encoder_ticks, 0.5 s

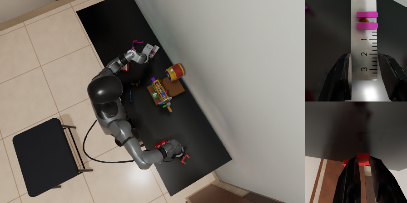R joints -58 -94 82 0 -21 2 48, 243 -392 77, 20 -42 -89, 90 43 0, 15. L joints -39 44 2 11 -95 59 75, 347 277 66, 47 30 -83, 52 -85 -1, 35. Camera 87 -322 1257, 12 25 -96, 90 -44 0
1386,974,2976,2044,1804,2066,2590,15,1609,2543,2076,2170,965,2718,2896,35

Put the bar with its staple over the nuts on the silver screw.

1335,916,2941,2031,1852,1993,2656,0,1608,2558,2103,2138,913,2772,2928,0
